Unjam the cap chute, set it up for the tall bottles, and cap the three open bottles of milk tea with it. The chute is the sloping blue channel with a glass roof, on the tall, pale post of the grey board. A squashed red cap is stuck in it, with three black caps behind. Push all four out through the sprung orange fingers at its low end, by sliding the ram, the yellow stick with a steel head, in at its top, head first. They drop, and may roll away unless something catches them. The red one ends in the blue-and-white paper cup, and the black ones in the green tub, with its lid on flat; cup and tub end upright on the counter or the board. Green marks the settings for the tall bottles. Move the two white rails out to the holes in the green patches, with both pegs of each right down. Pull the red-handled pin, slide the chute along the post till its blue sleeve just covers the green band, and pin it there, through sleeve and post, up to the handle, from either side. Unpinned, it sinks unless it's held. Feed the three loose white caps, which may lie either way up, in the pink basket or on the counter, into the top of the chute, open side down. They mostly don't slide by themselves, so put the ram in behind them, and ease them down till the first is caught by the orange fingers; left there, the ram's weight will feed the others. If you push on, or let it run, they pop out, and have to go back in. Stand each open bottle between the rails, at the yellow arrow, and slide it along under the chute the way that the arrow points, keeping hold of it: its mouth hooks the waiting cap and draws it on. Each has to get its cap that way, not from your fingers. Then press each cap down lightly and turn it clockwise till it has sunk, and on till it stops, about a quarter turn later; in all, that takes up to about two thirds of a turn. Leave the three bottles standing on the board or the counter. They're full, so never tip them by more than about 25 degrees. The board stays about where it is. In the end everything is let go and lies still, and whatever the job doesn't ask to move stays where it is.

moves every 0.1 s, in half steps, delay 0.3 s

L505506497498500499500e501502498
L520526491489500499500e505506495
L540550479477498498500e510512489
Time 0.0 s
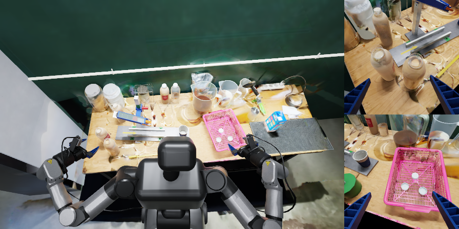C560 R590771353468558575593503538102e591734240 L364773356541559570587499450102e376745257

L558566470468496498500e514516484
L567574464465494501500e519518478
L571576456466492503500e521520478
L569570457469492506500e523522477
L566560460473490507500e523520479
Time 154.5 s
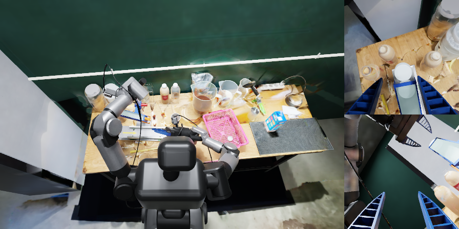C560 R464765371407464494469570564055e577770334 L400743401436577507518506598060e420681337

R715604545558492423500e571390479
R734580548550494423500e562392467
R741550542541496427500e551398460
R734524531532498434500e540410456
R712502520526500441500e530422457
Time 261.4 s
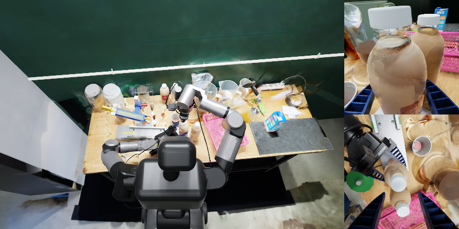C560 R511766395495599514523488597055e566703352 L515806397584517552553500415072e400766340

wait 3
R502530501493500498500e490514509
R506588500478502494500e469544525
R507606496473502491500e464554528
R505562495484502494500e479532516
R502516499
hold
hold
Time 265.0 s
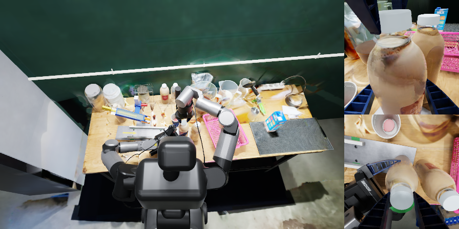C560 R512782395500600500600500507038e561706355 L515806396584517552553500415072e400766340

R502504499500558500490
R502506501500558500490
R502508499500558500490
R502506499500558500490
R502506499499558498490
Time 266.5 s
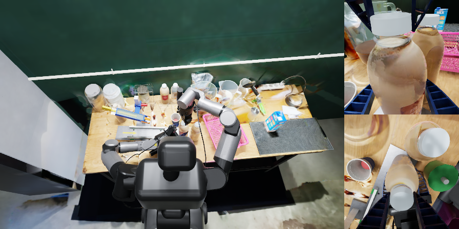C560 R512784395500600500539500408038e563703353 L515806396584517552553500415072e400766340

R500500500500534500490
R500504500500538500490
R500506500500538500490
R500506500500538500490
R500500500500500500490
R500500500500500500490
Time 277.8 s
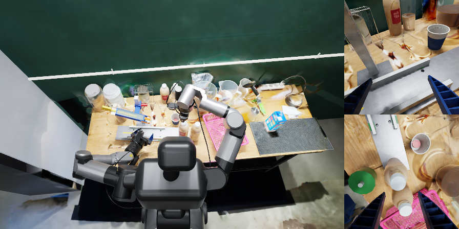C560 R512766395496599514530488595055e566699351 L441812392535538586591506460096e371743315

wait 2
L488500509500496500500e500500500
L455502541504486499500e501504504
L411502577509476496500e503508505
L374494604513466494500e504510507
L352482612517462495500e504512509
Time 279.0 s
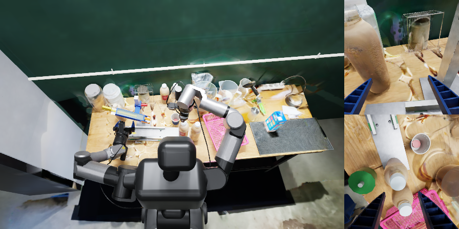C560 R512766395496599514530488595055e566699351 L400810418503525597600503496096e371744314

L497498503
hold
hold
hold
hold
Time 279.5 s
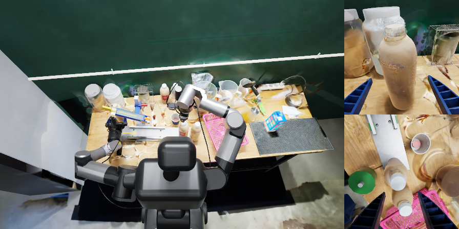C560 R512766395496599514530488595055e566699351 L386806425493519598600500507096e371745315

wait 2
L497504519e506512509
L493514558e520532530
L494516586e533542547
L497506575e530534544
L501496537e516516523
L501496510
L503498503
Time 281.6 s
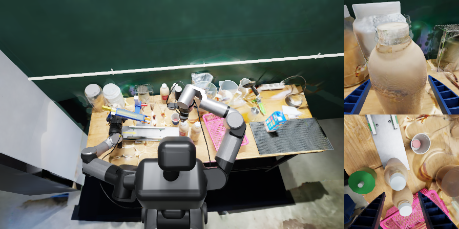C560 R512766395496599514530488595055e566699351 L385809439493519598600500508096e376752322

L500500500501500502461
L500500500501500502461
L498500501500500500475
L499500498500500500486
L499500498500500500486
L500502500500500500486
hold
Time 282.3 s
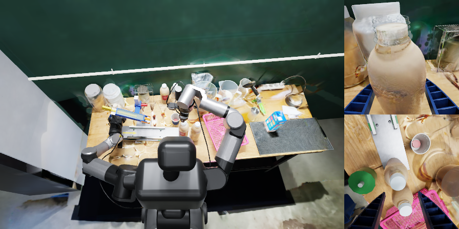C560 R512766395496599514530488595055e566699351 L385809439493519598600500508072e376751322

hold
L499456498
L499410498
L498418507
L497452513508500500490
L499488504
L497488503
L495486503
L495484505
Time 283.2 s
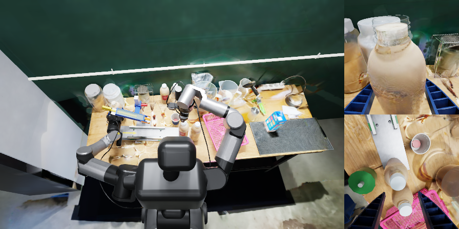C560 R512766395496599514530488595055e566699351 L385799438493520598600499507072e373744321

L495484505
L497484505
L494484502e497496497
L489482489504502501490e492494484
L484478471506504500490e484490469
L482476455508506500490e480486456
L487476443508510500490e478482448
L494472438509514502490e479474444
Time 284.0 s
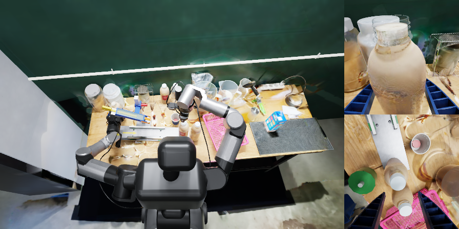C560 R512766395496599514530488595055e566699351 L385799436495520598600499505072e372744318

L505470434507518502490e481466445
L518472433503522503490e485460450
L528476435501524504490e489456457
L536480441499524502490e493458467
L539484450497522503490e496462476
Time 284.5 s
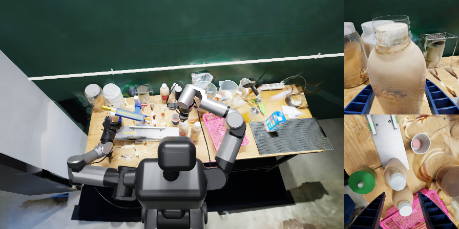C560 R512766395496599514530488595055e566699351 L386796420509516598600498492072e367738306

L533486462499516502490e498470486
L523490477501510502490e500482492
L511488495e499492498
L502484506
L502484506
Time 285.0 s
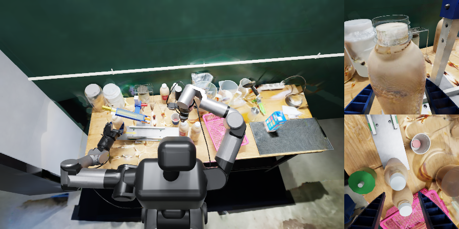C560 R512766395496599514530488595055e566699351 L394795406526521594596499474072e366730298

L502484506
L502486506
L502486506
L502486506
L502486506
L503486505
L506496507
L510510506
L511520503
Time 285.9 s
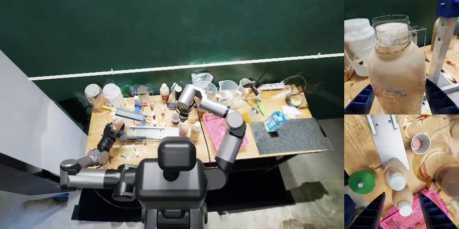C560 R512766395496599514530488595055e566699351 L395795405527521594596500473072e366729298

L511520501502502499490
L511518503
L509518504
L507510502
L509506504502502499490
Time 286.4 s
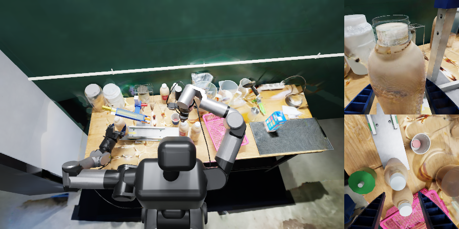C560 R512766395496599514530488595055e566699351 L397800405527520594596500472072e366735298

L516504504
L523504502502504499490
L528500503
L532496504504504501490
L532494502504504499490
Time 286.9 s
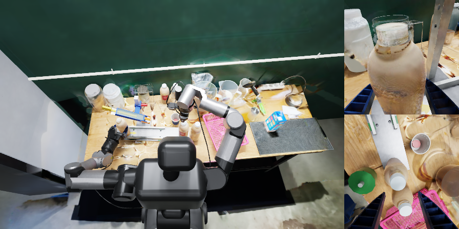C560 R512766395496599514530488595055e566699351 L399805405528521594596499471072e366740297

L533492501
L533492501502504499490
L533492501
L532492502502504499490
L533492501
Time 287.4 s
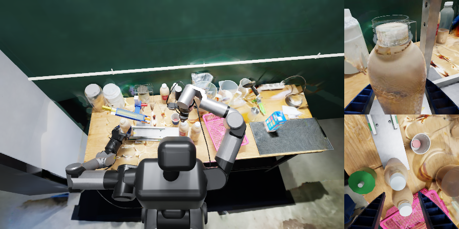C560 R512766395496599514530488595055e566699351 L406806404531520593595500468072e367743298

L530492503501504498490
L532492502
L531492500
L535492499502504499490
L533492501
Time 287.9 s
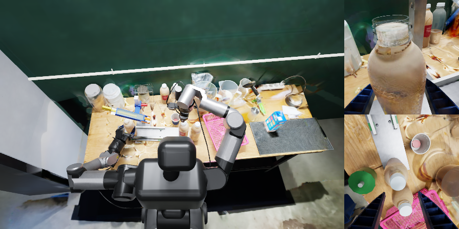C560 R512766395496599514530488595055e566699351 L413806404533520592594500466072e367745298

L533494501501504498490
L535494499
L531494500502504499490
L531494500
L531494500502504499490
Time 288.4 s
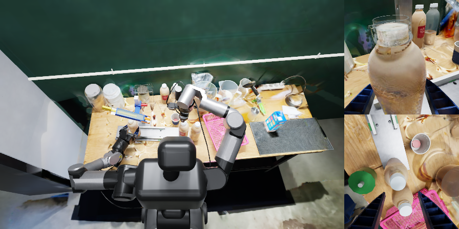C560 R512766395496599514530488595055e566699351 L421806404535520591593500464072e368748298

L535494499
L535494499500504500490
L534494497
L532494498501504498490
L531494498
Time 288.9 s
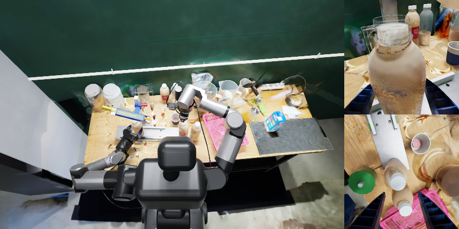C560 R512766395496599514530488595055e566699351 L428806403538520591592500462072e369751299

L521494501
L521494501500504500490
L523494500
L524494498
L520496499
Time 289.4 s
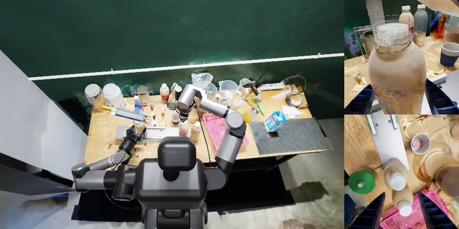C560 R512766395496599514530488595055e566699351 L433806403539520590592500460072e370753300

L518496499
L518496499501504498490
L518496497
L515496500
L515496500
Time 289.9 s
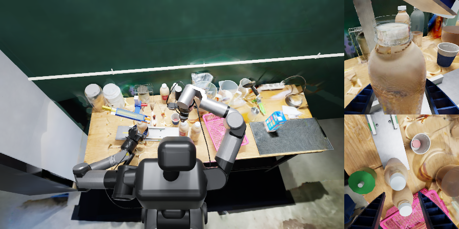C560 R512766395496599514530488595055e566699351 L438806403541520589591500459072e370755301

L514496498
L514496498
L514496498
L516496498
L516496498500504500490
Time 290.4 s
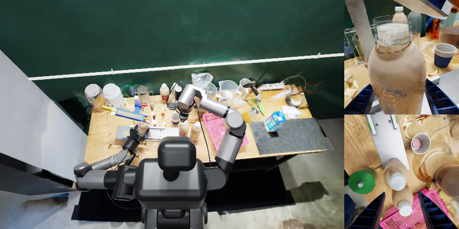C560 R512766395496599514530488595055e566699351 L440806403541520589591500458072e371756302

L516496498
L514496498
L514496498
L512496499
L508496498
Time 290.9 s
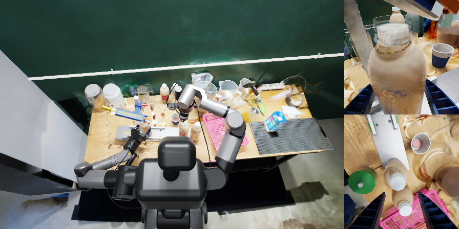C560 R512766395496599514530488595055e566699351 L442806402542520588590500457072e371757302

L506496498
L506496498
L506496498
L506496498
L506496498
L506496498
L504496501
hold
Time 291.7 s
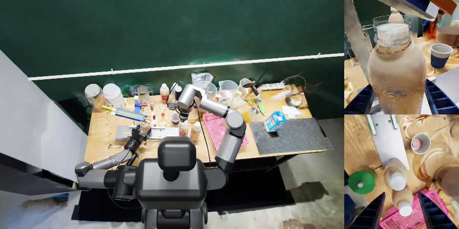C560 R512766395496599514530488595055e566699351 L443806402543520588590500457072e372757303

hold
hold
L513498501
L525500500499500498490
L531500498
L520500499
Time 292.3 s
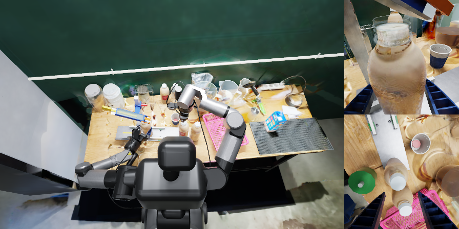C560 R512766395496599514530488595055e566699351 L444806402543520588590500456072e372758303

L518500499
L520500499
L524500498
L524500498
L522500496
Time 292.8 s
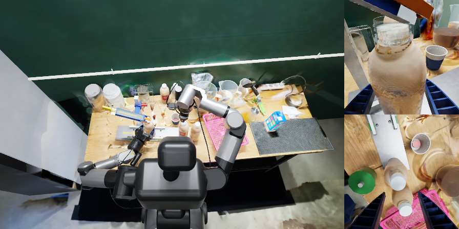C560 R512766395496599514530488595055e566699351 L450806402543520588590499457072e374761305

L518500497
L514500498
L514500498
L514500498
L514500498
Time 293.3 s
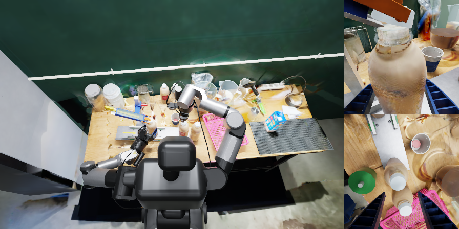C560 R512766395496599514530488595055e566699351 L455806402543520588590499457072e375763307

L514500498
L514500498
L522500498
L528500497
L520500497
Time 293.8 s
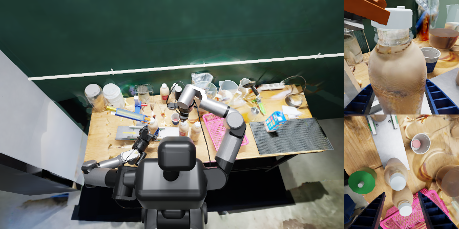C560 R512766395496599514530488595055e566699351 L458806402543520588590499456072e377765308

L518500497
L522500498
L520500497
L514496498498502499490
L512492499
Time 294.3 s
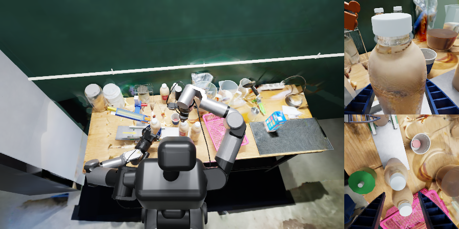C560 R512766395496599514530488595055e566699351 L463806401543520588590499457072e379767310

L528462497500506500490
L540434496502510499490
L531446498504508499490
L508480500
L496502501
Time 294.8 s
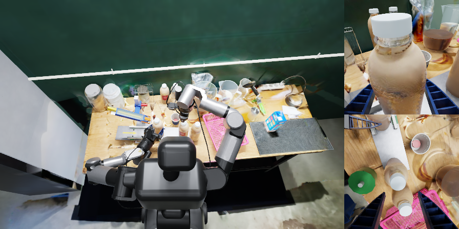C560 R512766395496599514530488595055e566699351 L468802401545522587589498455072e380767313

hold
hold
L533498500502514499490e507496519
L594500494506538500490e519484555
L607498490507544502490e523480564
L557496495505524503490e514488536
